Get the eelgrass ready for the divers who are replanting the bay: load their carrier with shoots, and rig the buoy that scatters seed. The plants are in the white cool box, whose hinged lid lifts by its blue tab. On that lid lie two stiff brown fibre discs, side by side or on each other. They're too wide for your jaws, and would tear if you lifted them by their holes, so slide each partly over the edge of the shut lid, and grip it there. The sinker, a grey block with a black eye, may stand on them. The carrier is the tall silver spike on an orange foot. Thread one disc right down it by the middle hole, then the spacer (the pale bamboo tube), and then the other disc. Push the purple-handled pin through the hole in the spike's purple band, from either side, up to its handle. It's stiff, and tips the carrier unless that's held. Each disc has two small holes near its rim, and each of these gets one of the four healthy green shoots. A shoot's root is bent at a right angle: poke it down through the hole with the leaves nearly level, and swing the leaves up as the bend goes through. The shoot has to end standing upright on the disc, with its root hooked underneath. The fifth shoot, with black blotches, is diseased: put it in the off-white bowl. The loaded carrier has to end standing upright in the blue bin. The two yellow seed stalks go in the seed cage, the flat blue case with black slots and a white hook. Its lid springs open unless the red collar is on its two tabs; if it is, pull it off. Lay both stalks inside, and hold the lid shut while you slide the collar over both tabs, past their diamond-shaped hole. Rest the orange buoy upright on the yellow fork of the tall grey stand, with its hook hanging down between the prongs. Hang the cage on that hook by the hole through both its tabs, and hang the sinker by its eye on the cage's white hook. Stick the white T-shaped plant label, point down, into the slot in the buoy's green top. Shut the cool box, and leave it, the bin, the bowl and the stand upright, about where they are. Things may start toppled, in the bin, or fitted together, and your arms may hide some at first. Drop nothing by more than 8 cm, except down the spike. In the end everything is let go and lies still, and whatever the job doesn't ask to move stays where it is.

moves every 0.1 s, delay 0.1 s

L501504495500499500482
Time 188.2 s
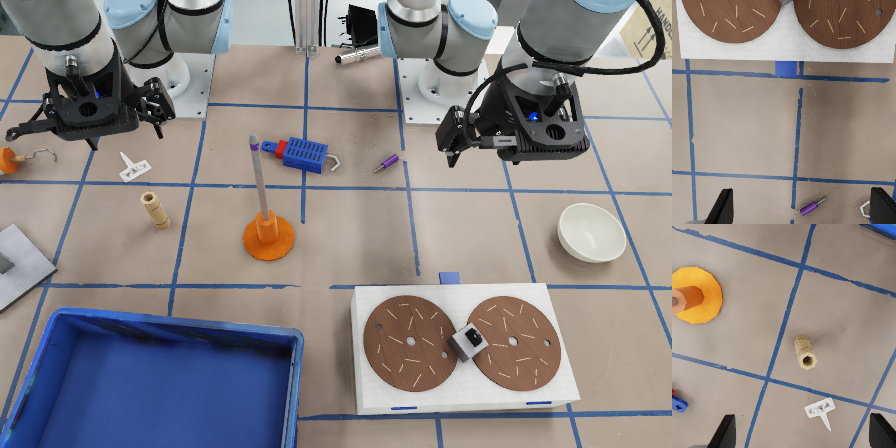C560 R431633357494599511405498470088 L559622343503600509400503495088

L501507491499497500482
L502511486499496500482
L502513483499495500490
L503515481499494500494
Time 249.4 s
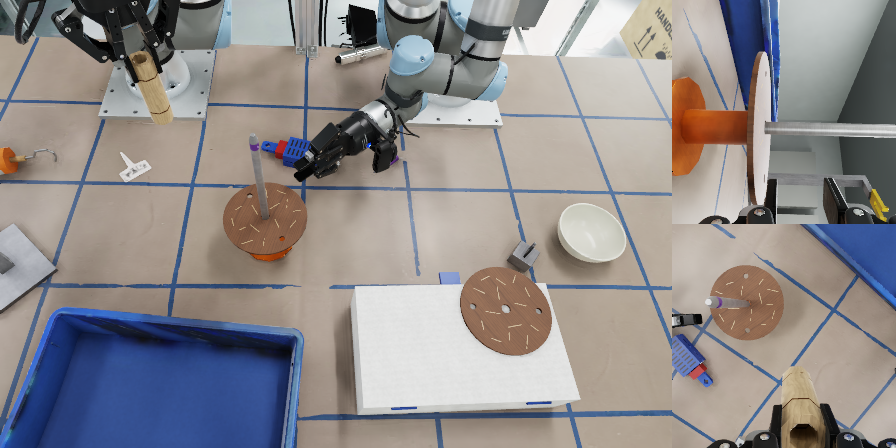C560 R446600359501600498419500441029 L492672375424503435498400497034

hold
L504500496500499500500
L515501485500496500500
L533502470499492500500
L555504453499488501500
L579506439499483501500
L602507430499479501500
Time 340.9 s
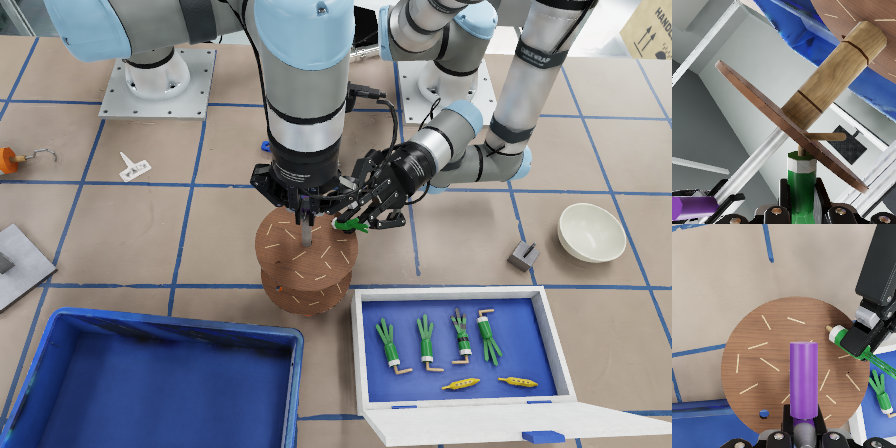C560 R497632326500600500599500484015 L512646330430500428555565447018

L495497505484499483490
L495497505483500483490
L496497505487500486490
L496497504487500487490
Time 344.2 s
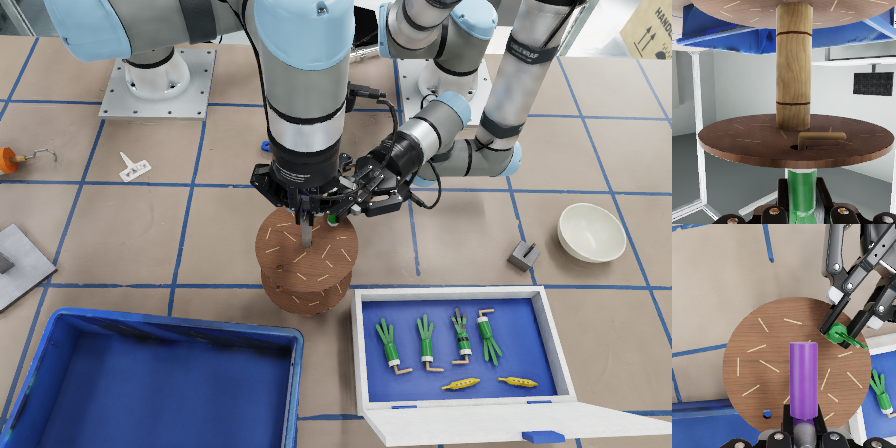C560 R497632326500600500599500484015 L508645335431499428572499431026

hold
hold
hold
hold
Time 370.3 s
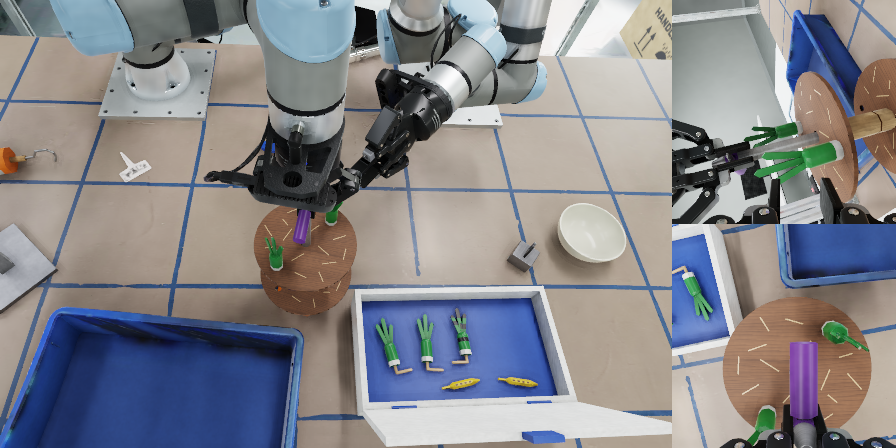C560 R498632328500600499401500517015 L517637347433524430530595504030

hold
hold
L501501498501499501500
L503503493504498502500
L505506485508496504500
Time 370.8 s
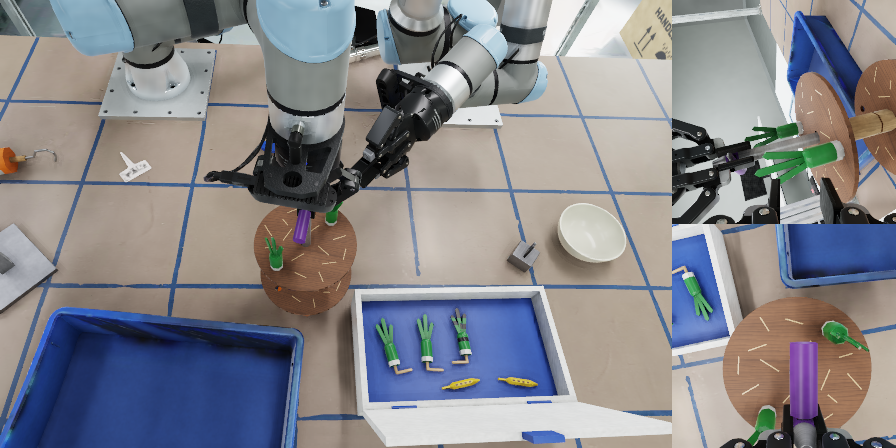C560 R498632328500600499401500517015 L517637347432524430529596504030

L509510476513494507500
L511515466519491509500
L514520457524488512500
L517524449529485515500
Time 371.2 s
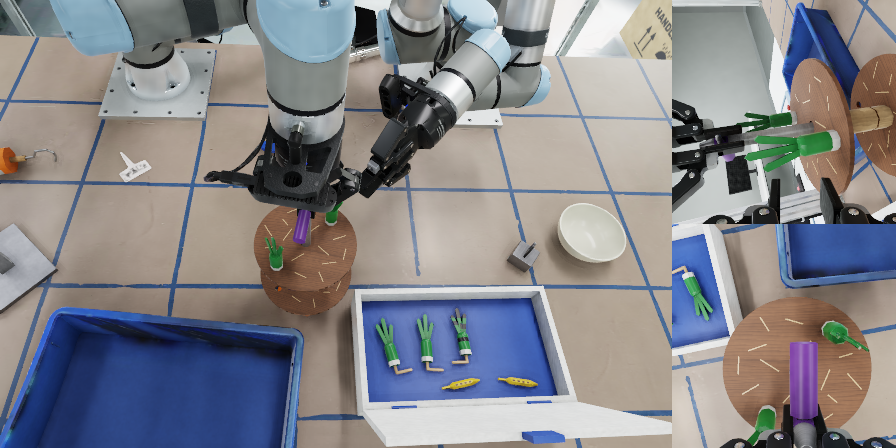C560 R498632328500600499401500517015 L519639341434527429524596514030

L519529442534482517500
L521533437537480518500
L523537435541477519500
L524541434543474520500
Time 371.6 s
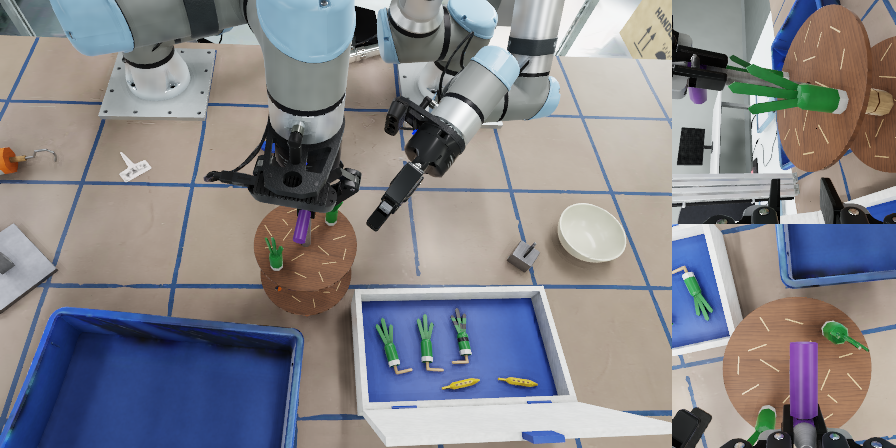C560 R498632328500600499401500517015 L524645328440538429508590542030

L525544435546471520500
L526546438547467519500
L526547441548465518500
L526547447548462516500
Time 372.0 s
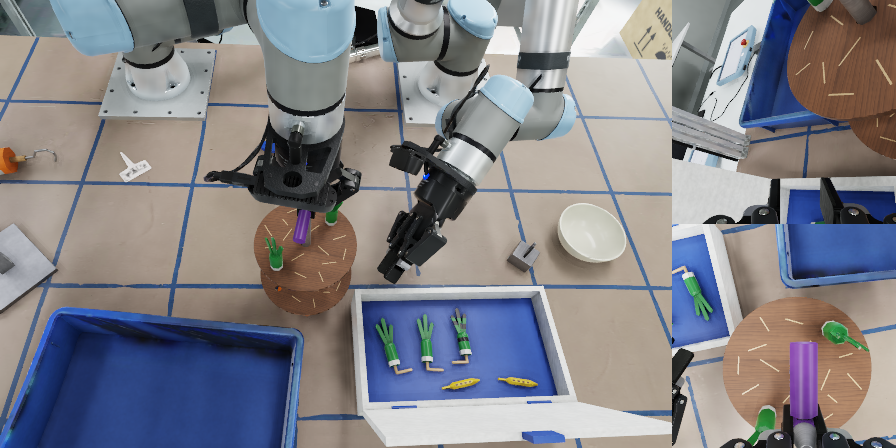C560 R498632328500600499401500517015 L529655312449555434481568571030

L526546453548460515500
L525544460547459512500
L525541467545458510500
L524537475544457507500
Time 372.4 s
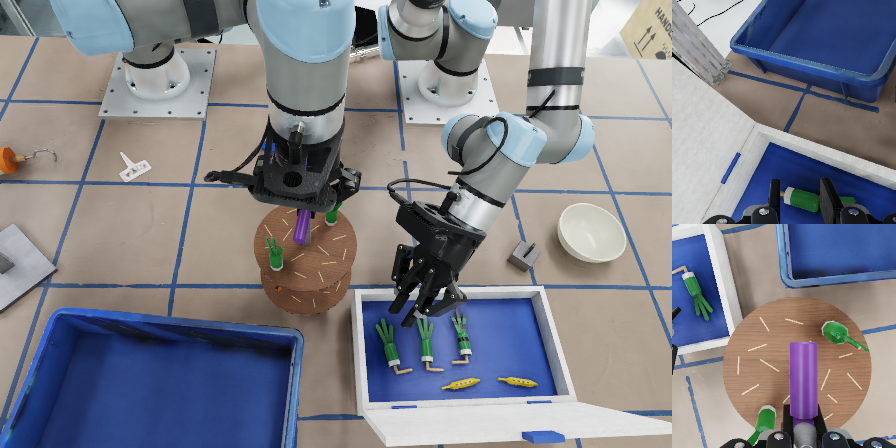C560 R498632328500600499401500517015 L536666300460574445450532580030

L524533482542457504500
L523528489539458501500
L522523494537459499500
L521519499534460496500
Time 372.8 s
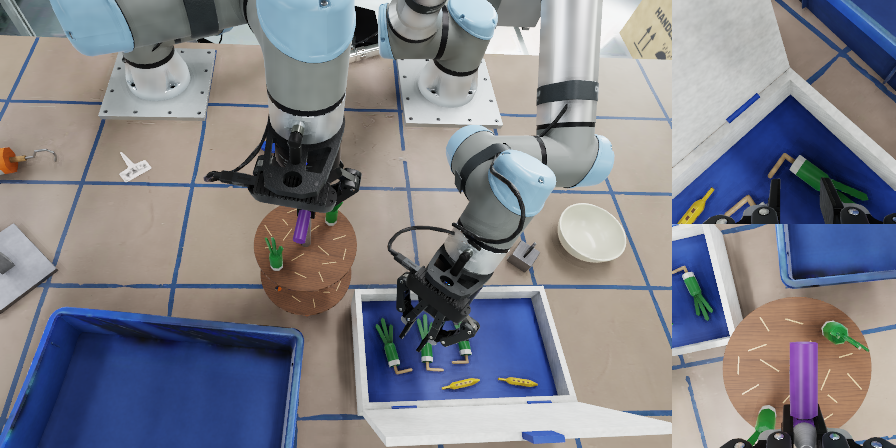C560 R498632328500600499401500517015 L541674294473589463423503563030

L520514503531462494500
L519509507528465493500
L518505509524468492500
L516502510521472491500
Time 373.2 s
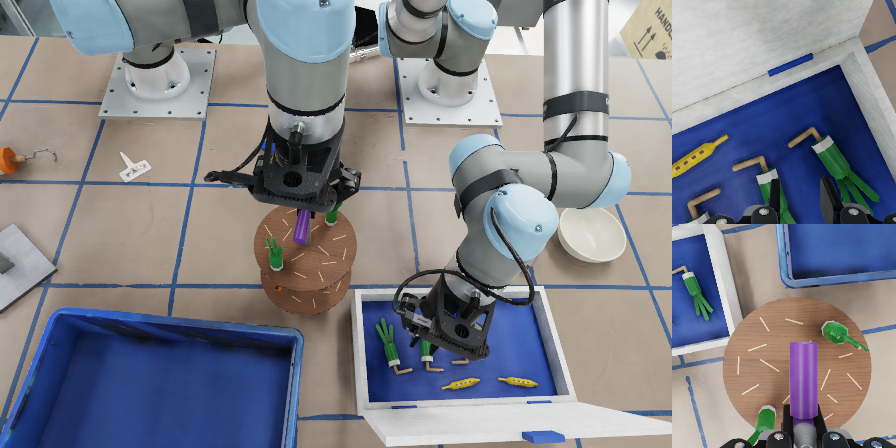C560 R498632328500600499401500517015 L546678294486597481406493535030

L514500510518476491500
L511499509515480492500
L509499508512484493500
L506499506508489495500
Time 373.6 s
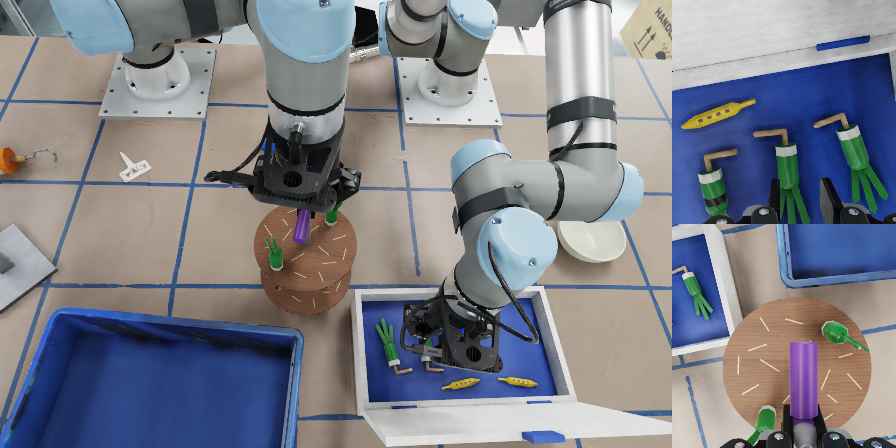C560 R498632328500600499401500517015 L550678296495600495401496513030

L504499505505493496500
L502500503503496498500
L500500502
hold
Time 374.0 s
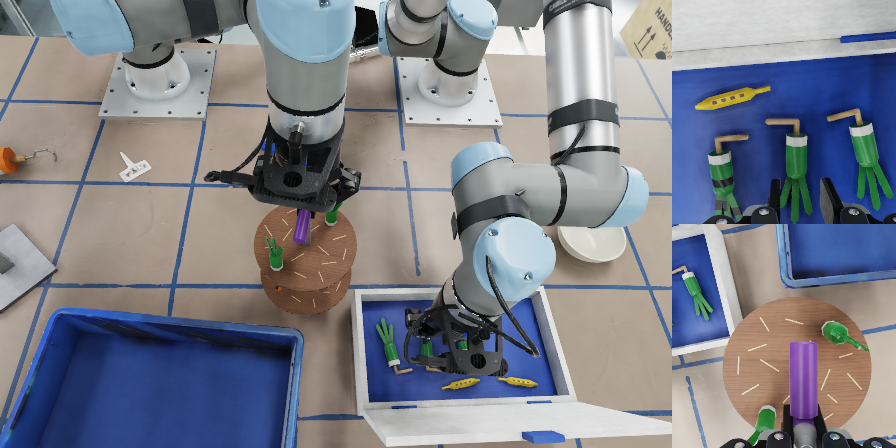C560 R498632328500600499401500517015 L551678297499600500400499505030

hold
hold
hold
hold
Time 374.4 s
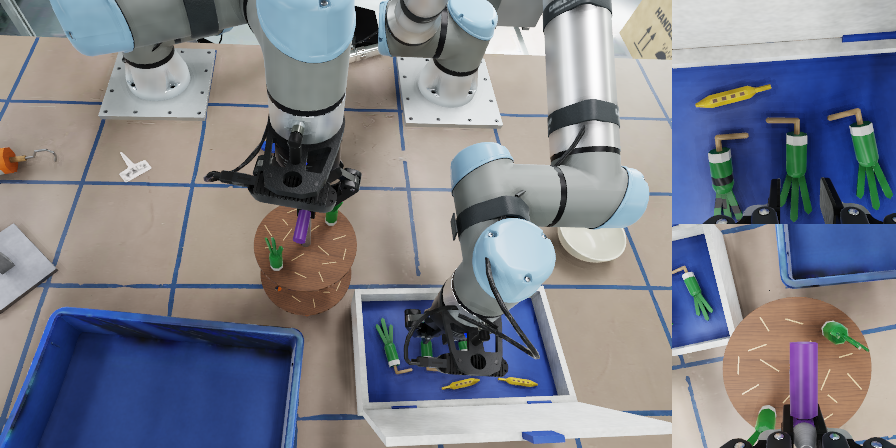C560 R498632328500600499401500517015 L551678297499600500400499505030

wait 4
R500494500500499500490 L501505500
R500488500500498500490 L501511500
R500482500500497500490 L500516500500501500500
R500478500500496500490 L500520500
R500477500500495500490 L500521500
R500476500500495500490 L500522500
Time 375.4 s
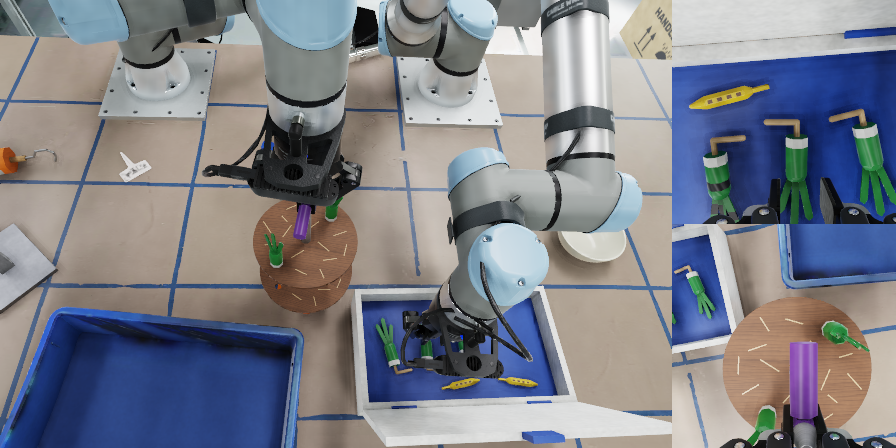C560 R498628329500600499401500515015 L551681297499600500400499505030

R500476500500495500490 L500523500
R500476500500496500490 L500523500500501499500
R500476500500496500490 L500521500
R500476500501496500490 L500518500
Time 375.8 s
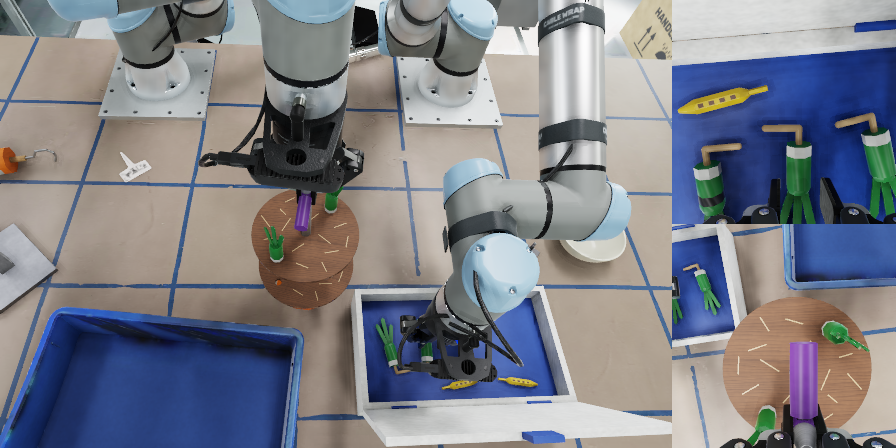C560 R498622329500600499401500511015 L551686297500600500400500506030

R500475500501495500490 L500516500
R500475500500495500490 L500515500
R500475500500495500490 L500511500
R499476500500495500490 L500508501
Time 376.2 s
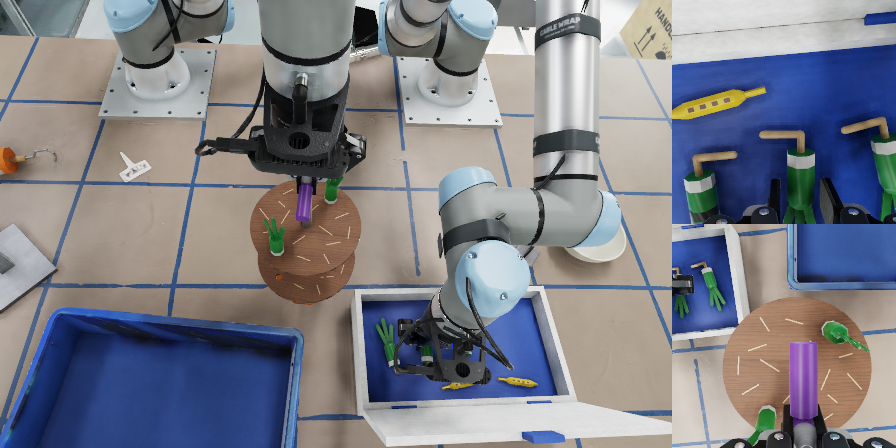C560 R498616329500600500400500507015 L551690297500600500400500506030

R499476500500496500490 L500505501
R499476500500496500490 L500503501
R499475500500496500490 L500501500500500500470
R499475500500495500490 L500501500500500500470
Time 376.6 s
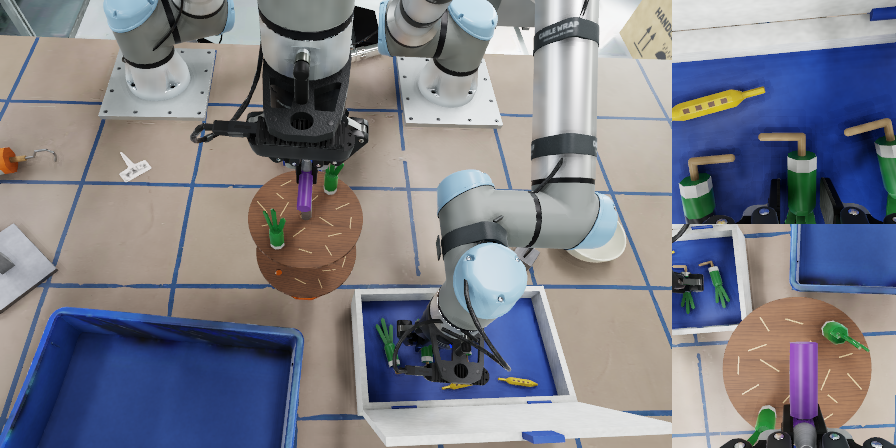C560 R498611329500600500400500503015 L551692297500600500400500506030

R500481500500496500490 L500500500500500500470
R500487500
R500493500 L500500500500500500482
R500497500 L500500500500500500482
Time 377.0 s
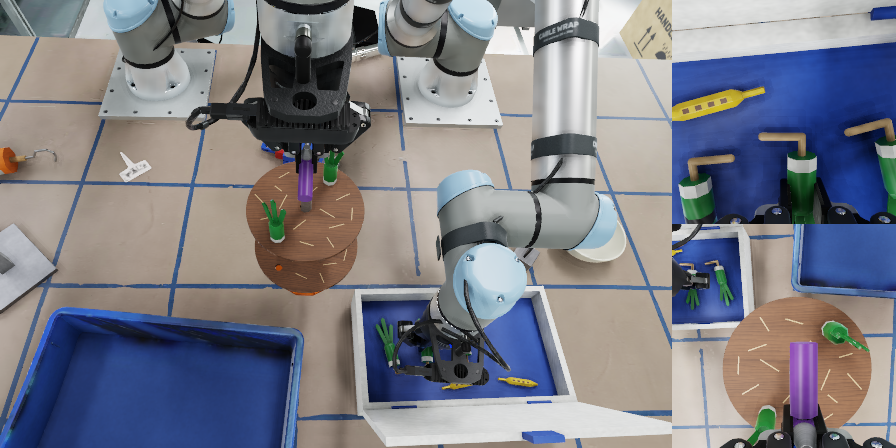C560 R498606329500600499400500500015 L551692297500600500400500506018

L500494500500500500482
L500488500
L500482500
L500477500499500501490
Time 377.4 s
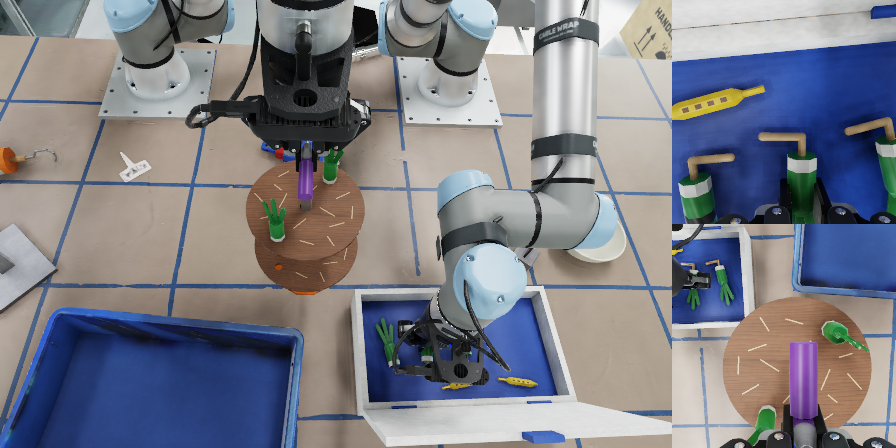C560 R498605329500600500400500500015 L551691297500600501400500506018

L500480499
L500481499497497507490
L499482499495495512490
L499483499493492518490
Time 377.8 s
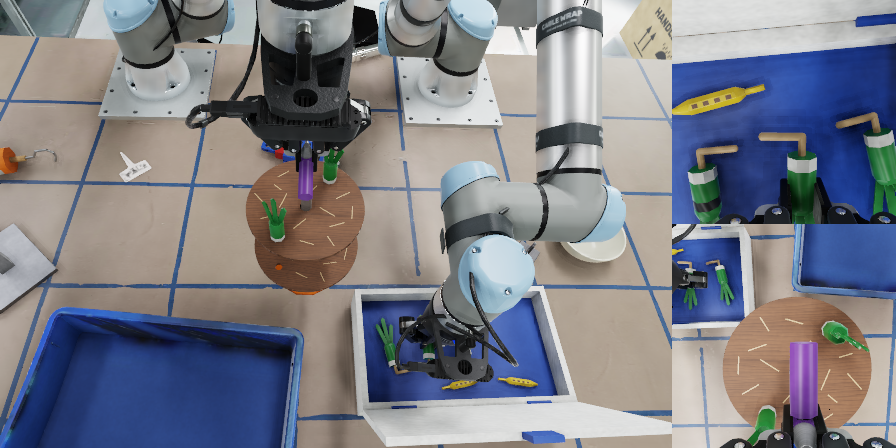C560 R498605329500600500400500500015 L551687297499600500400499506018

L499484499491490522490
L499485498489488526490
L499486498488488527490
L499486498488487528490
